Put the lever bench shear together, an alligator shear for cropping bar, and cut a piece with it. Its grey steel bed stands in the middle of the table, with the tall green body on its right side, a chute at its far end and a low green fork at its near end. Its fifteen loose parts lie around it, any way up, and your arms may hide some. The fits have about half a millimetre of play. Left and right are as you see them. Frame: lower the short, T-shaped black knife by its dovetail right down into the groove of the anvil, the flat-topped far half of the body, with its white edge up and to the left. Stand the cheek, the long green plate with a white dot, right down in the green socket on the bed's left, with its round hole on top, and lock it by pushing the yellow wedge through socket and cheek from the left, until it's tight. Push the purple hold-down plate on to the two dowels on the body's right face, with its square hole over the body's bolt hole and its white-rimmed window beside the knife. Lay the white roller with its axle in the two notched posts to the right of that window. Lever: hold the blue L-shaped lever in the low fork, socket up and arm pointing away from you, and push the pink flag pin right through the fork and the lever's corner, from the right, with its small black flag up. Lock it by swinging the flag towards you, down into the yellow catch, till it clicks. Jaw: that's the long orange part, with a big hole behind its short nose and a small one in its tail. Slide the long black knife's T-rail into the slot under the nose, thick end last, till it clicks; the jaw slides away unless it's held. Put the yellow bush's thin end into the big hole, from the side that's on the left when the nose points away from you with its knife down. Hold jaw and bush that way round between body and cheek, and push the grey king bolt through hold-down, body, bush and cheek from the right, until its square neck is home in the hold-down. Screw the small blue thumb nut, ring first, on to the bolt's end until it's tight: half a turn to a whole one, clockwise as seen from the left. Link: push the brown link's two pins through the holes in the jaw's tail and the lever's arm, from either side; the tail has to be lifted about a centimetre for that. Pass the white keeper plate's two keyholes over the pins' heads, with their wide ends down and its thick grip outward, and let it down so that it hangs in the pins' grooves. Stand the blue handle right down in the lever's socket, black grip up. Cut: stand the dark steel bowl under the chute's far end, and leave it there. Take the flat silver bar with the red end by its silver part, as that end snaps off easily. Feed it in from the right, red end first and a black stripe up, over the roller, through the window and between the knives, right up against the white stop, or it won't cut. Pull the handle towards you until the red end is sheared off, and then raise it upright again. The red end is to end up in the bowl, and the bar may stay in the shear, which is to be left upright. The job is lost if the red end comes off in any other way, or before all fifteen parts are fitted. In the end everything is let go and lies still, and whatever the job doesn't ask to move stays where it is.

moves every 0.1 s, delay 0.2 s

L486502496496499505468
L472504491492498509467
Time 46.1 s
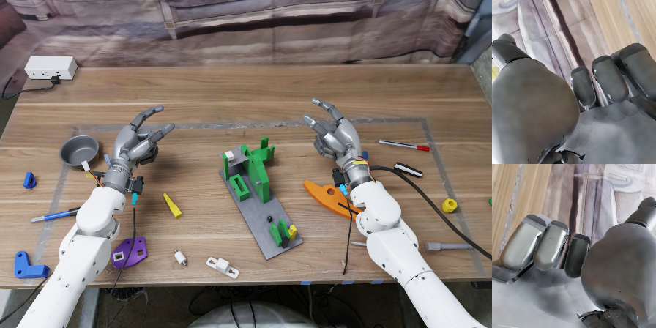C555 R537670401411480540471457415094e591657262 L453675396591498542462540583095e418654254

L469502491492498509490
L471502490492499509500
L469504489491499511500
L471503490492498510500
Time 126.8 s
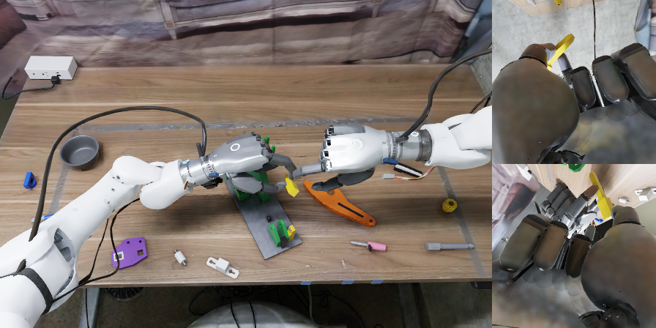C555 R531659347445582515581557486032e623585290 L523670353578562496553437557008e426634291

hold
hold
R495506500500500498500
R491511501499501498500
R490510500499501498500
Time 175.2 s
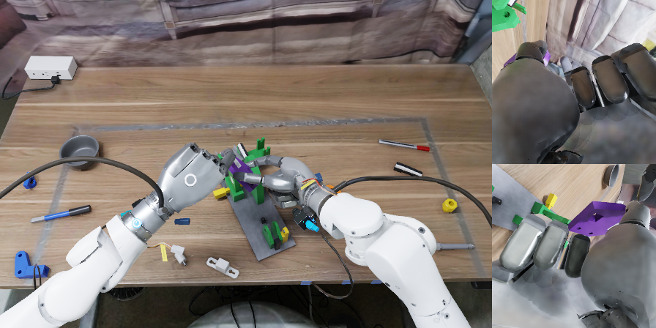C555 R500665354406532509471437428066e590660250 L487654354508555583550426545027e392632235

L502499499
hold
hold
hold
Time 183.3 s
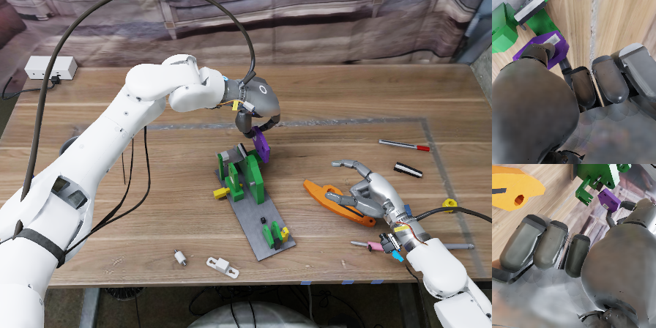C555 R549682360405520523473480406085e607652229 L507676392484597518574500567008e432620303

L499514500
L500515499
L500515498
L500513497
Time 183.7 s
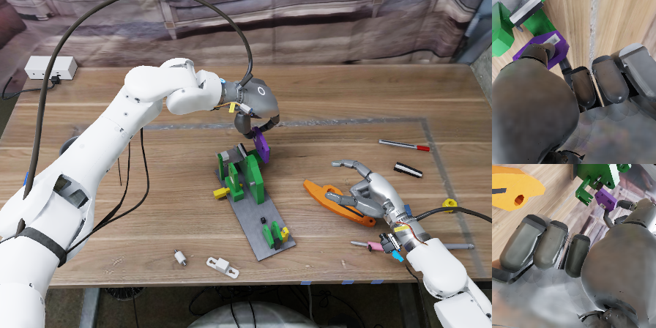C555 R549682360405520523473480406085e607652229 L507679393486597519575498566008e432620303

L500508497
L500508498
L500510499
L500511498
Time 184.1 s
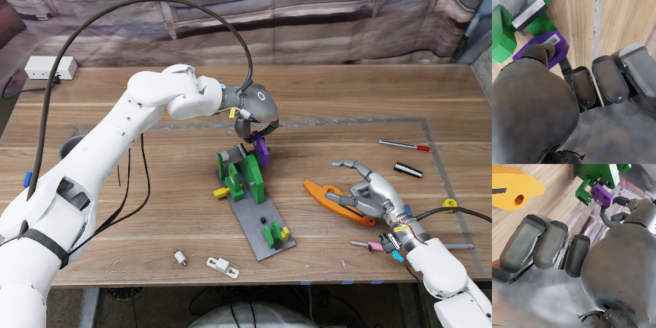C555 R549682360405520523473480406085e607652229 L507682393486597518575498566008e433621303

L500511498
L500507498
L500505498
L500503498
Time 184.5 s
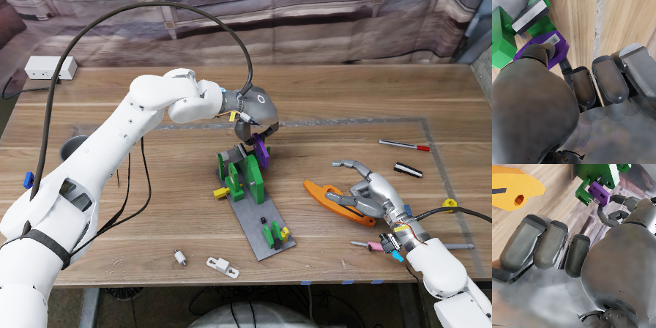C555 R549682360405520523473480406085e607652229 L507685393486597518575498566008e434621303

L500503499
L500503499
L500503499
L500502499
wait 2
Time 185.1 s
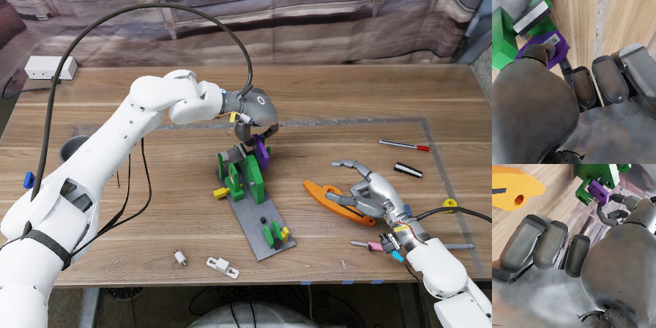C555 R549682360405520523473480406085e607652229 L507685393486597518575498566008e434621303

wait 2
L499501498501500500494
L498501497502500499494
L498501498
hold
L499498501
L499498501
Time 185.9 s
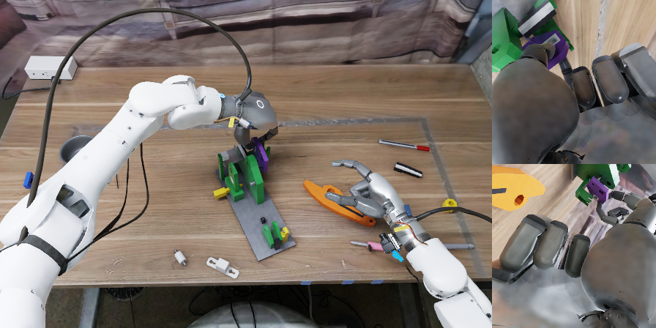C555 R549682360405520523473480406085e607652229 L507687391487597519575497566008e432623301

L499498501
hold
hold
hold
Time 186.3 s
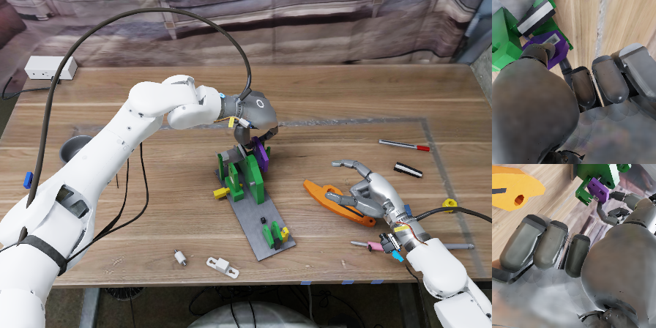C555 R549682360405520523473480406085e607652229 L507686391487597520575497566008e432623301

hold
hold
L499500501
L498500501501501499494
L498500501
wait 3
L499501499
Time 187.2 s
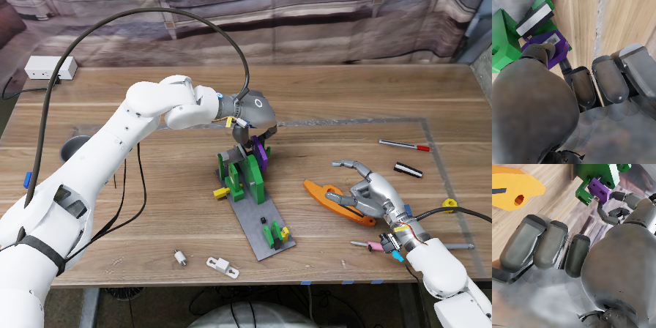C555 R549682360405520523473480406085e607652229 L506686392488597521576496565008e431623301

L499501499
L498501498
L497500498
L495500498
L494500497
L493500497
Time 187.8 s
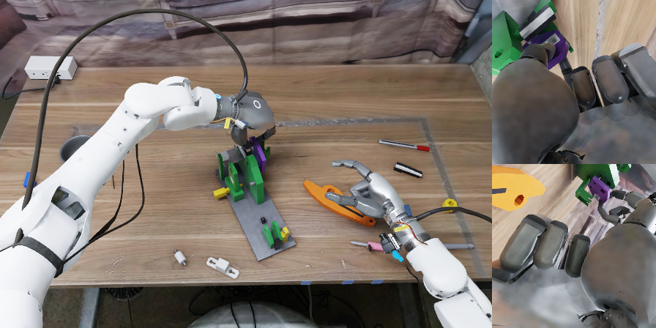C555 R549682360405520523473480406085e607652229 L506686391488597521576496565008e431623301

L493500498
L494500498
L493500498
L495500498
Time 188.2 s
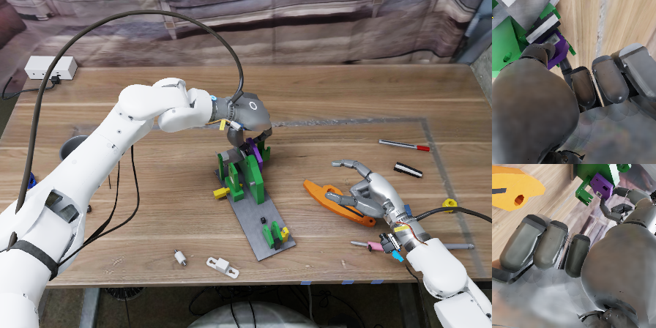C555 R549682360405520523473480406085e607652229 L503686390488597521576496565008e428624300

L497500499
hold
hold
hold
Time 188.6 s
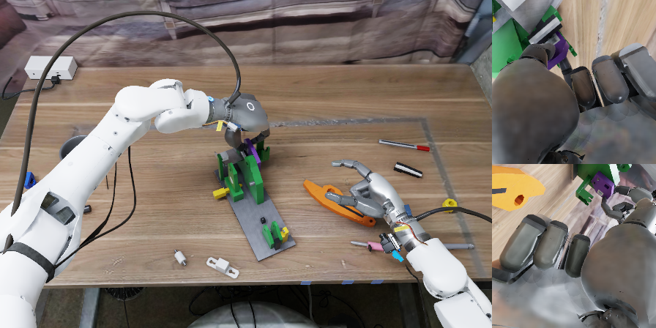C555 R549682360405520523473480406085e607652229 L502686390488597521576495565008e427624299

hold
hold
hold
L500500500499499500520
L500500500499499500520
L501500500500500500513
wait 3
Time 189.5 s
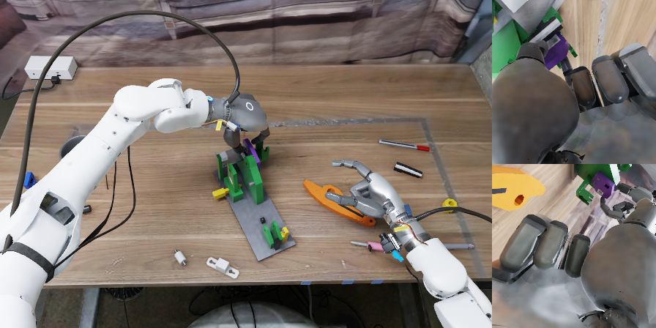C555 R549682360405520523473480406085e607652229 L502686389488597520575496566023e427624299

hold
L502494499
L502488499
L502476498
L500467498
L492471489505500501511
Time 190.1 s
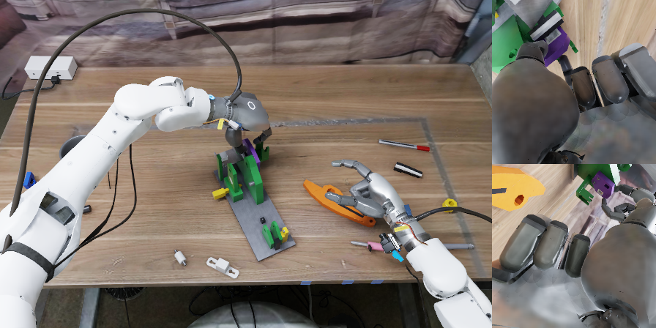C555 R549682360405520523473480406085e607652229 L503684388488597519576497565023e426624298

L483481479508500502511
L481492471508501503506
L481496468508501503500
L480497468508500503500
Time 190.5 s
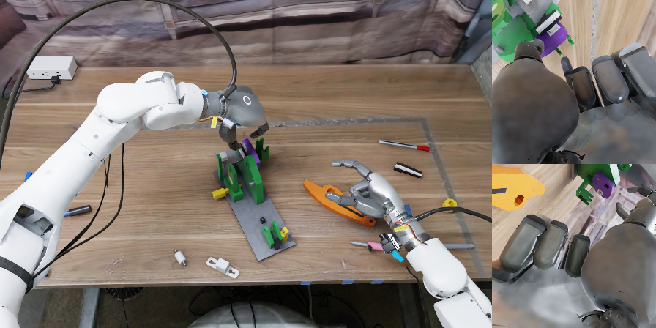C555 R549682360405520523473480406085e607652229 L500674384486596524575494566033e419625294

L480499469508500503500
L481502468508501503500
L481504467508501503500
L481506468507501503500
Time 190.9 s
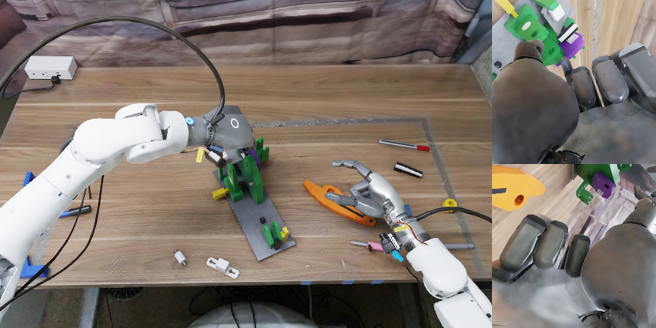C555 R549682360405520523473480406085e607652229 L491673371481591536576490564034e406628279

L481509469507501503500
L480511469508500504500
L481513468507500504500
L483515467506501503500
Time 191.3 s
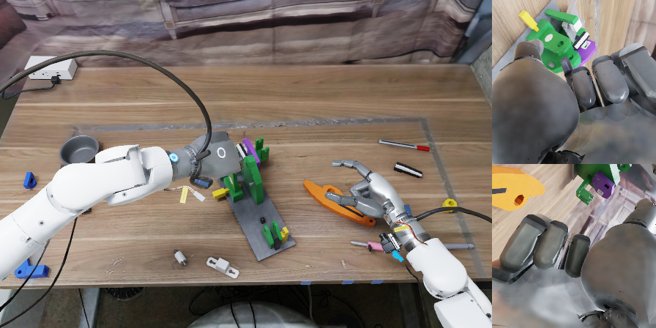C555 R549682360405520523473480406085e607652229 L484676359476585547577487563034e396627264

L482517469507501503500
L483518469506500503500
L484521468505500503500
L484522469505501503500
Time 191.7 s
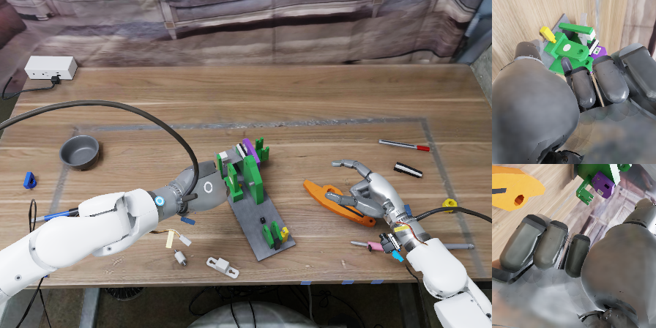C555 R549682360405520523473480406085e607652229 L477681348472578556578483561034e389621250

L484524470505501503500e493487473
L484525471505500503500e496493474
L485526471504500502500
L486524473503500502500
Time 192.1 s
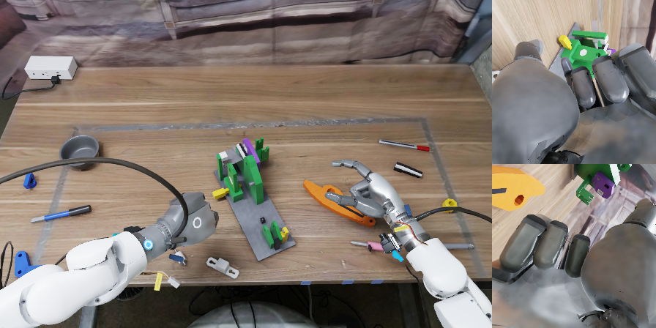C555 R549682360405520523473480406085e607652229 L471688338469571564579481559034e385614240

L490518482
L493518487501500501500e502509484
L494516492e504515481
L493518492501499501500
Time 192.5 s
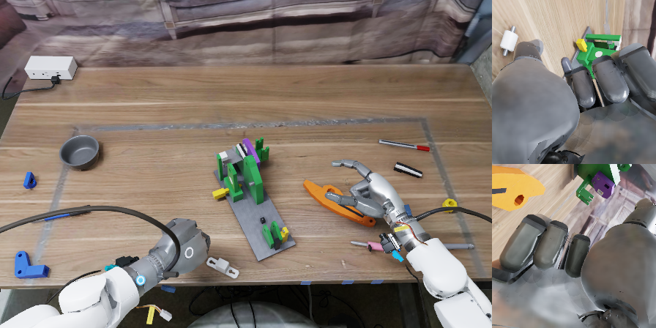C555 R549682360405520523473480406085e607652229 L467695330468566567579480558034e385613234

L494513495
L496510496
L497509496500500501500e504510486
L497508497e505512483
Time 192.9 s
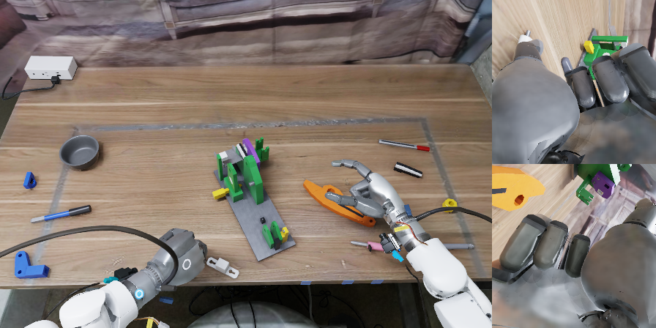C555 R549682360405520523473480406085e607652229 L465701327467565569579480557034e386618229

L496507497501500500500
L496506498
L497506498
L498504498e503507491
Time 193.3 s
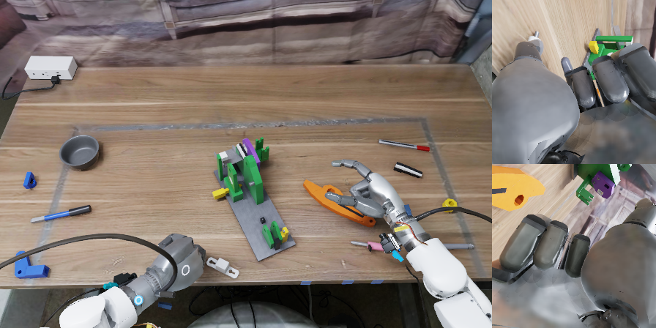C555 R549682360405520523473480406085e607652229 L464703326467564570580480557034e388621225

Le503506492
hold
hold
hold
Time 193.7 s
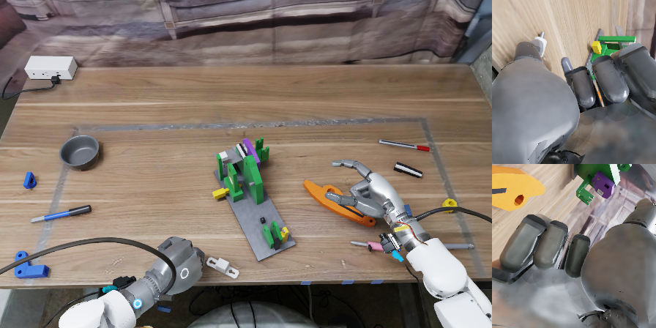C555 R549682360405520523473480406085e607652229 L464705325467564570580480557034e389622222

hold
L500502502501499500500
L500505503
L500507502500498500500
L500507503
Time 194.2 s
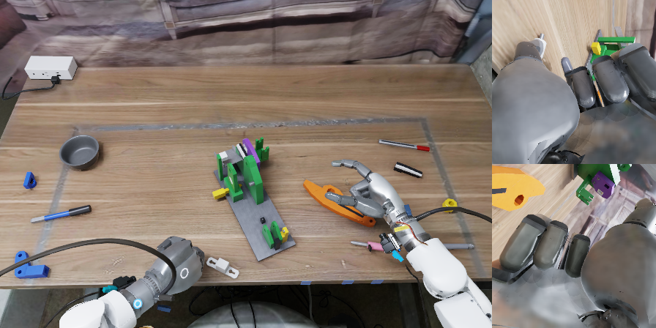C555 R549682360405520523473480406085e607652229 L463706326466563570580480557034e389623222

L501507503500498500500e507513494
L500507503e507513494
L500507503499498499500
L499507504500498500500
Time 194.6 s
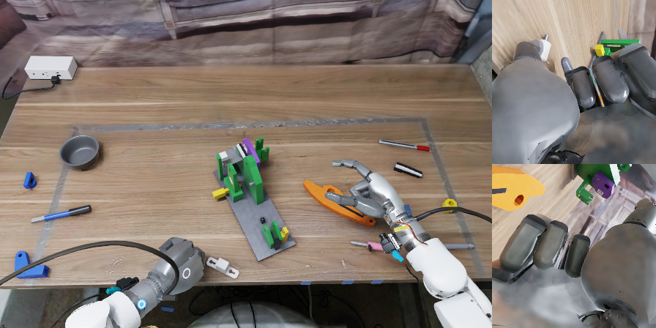C555 R549682360405520523473480406085e607652229 L463709327465563569579480559034e391627220

L500506503500498500500
L501505501
L500505502
L500506502
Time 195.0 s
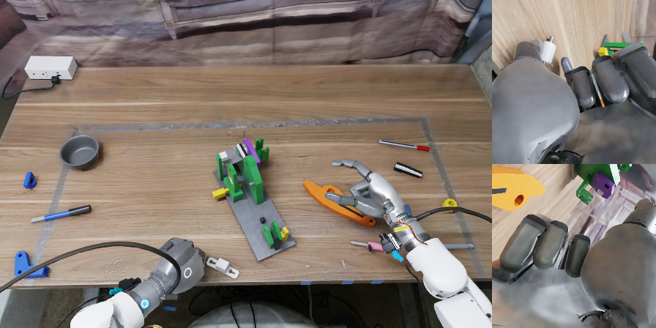C555 R549682360405520523473480406085e607652229 L463711328463563568577480561034e393631219

L500506502
L500506501500499500465
L500506501500499500465
L500504500500500499489
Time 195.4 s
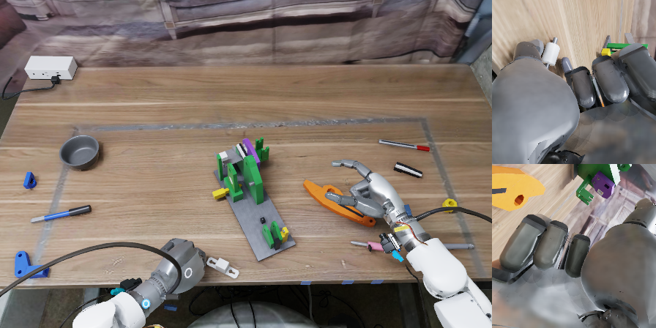C555 R549682360405520523473480406085e607652229 L463713328463563568577480561024e394632219

L500504499499500500489
L500500500500500500489
hold
hold
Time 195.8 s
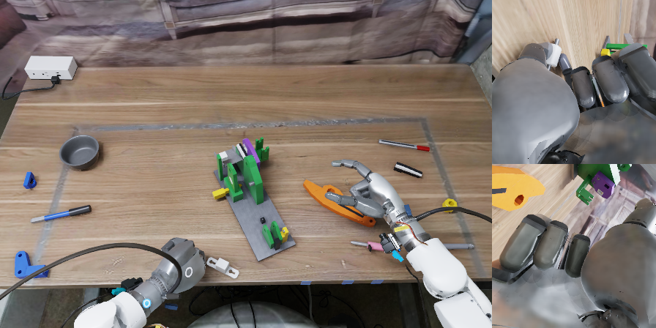C555 R549682360405520523473480406085e607652229 L463714329463563569577479561013e394632220

hold
L502479503499500501490
L505458506
L513445516500502503490
L517448520499503506490
L520447528499504507490
L522447532499504506490
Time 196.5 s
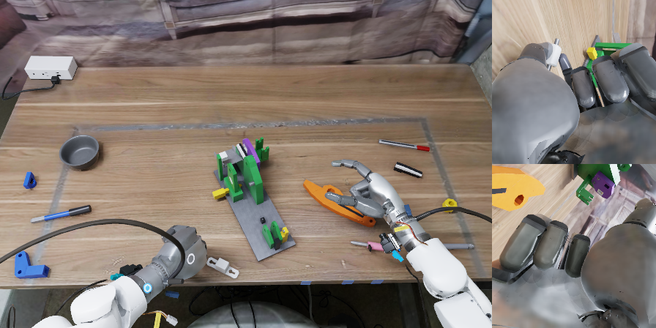C555 R549682360405520523473480406085e607652229 L465701331461565565577485562013e391628225

L524448535500504507490
L526450536499504507490
L529452538499504508490
L529454542499504508490
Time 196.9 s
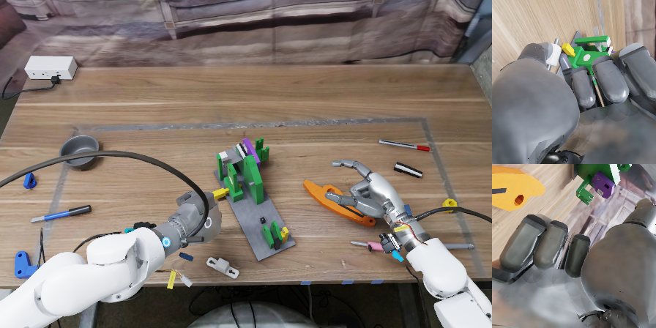C555 R549682360405520523473480406085e607652229 L473684341457565563581497559013e394632241

L529464538499504507490
L525472536499504507490
L523479530497504507490
L523483531497503507490
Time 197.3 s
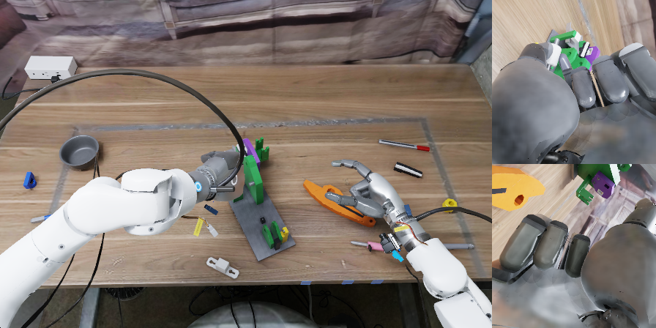C555 R549682360405520523473480406085e607652229 L482670355453563561583509555013e405636268

L524488532497503508490
L523492530497503508490
L523497529497503508490
L523502529497503508490
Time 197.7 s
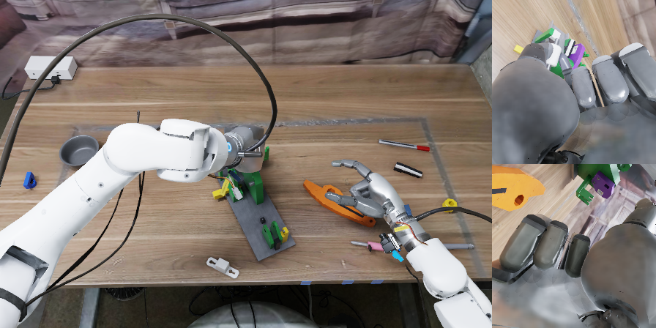C555 R549682360405520523473480406085e607652229 L490666367449562560584521550013e417632287

L523505528496503508490
L522509527496503507490e534473527
L521513527497503507490e535473523
L518514526497503508490
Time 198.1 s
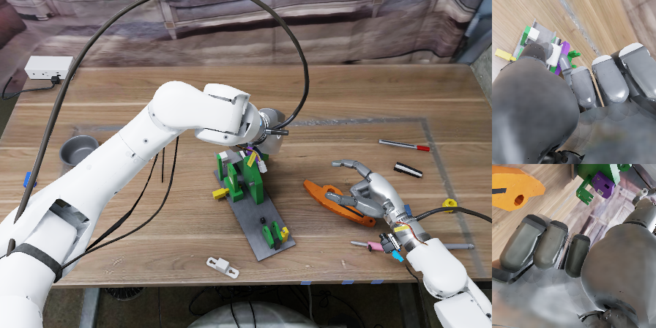C555 R549682360405520523473480406085e607652229 L498667377445560558583531546013e429625299

L518518523496502508490
L517520522497502507490
L514520519497502506490
L508512512498501504490
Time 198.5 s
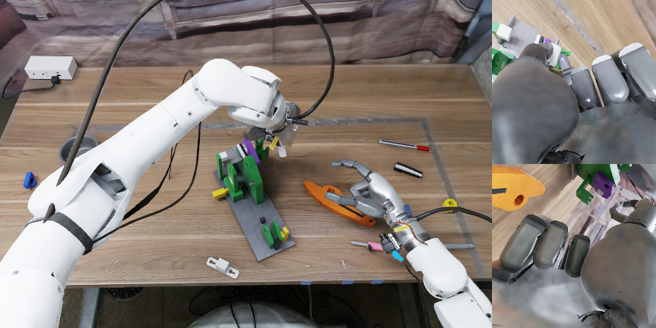C555 R549682360405520523473480406085e607652229 L506675388442558557581542541013e445615308

L504510508
L504513506499500502490
L504514504
L504510504500501502490
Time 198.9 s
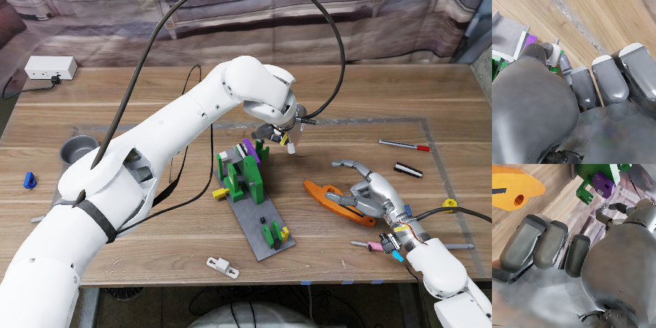C555 R549682360405520523473480406085e607652229 L509682393440557556580546538013e456610310

L502508504
L503506502
L503505503
L503505503499500501490
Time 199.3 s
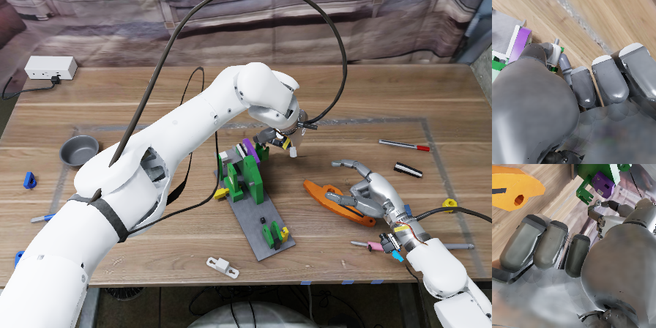C555 R549682360405520523473480406085e607652229 L510686395439556556579548537012e461609310

L503505503
L502503503
L500501502
hold
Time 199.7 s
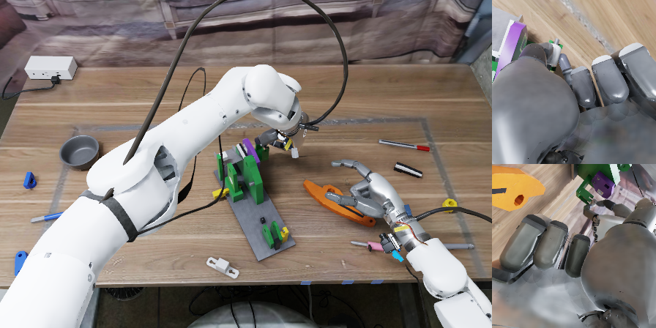C555 R549682360405520523473480406085e607652229 L511689395439557555579549537012e465607310

L501498500
L501498500
hold
hold
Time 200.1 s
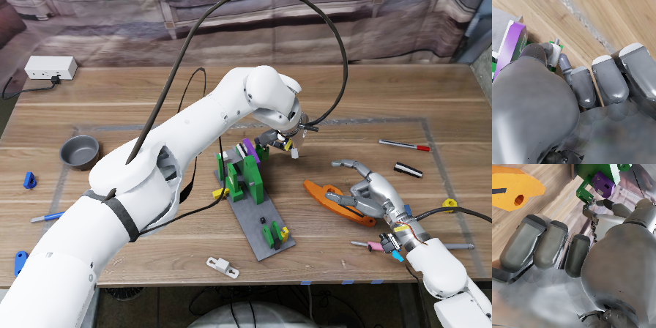C555 R549682360405520523473480406085e607652229 L511689396439556556579549537012e465607310

hold
L501501501
L501504501
L501504501
L500504500
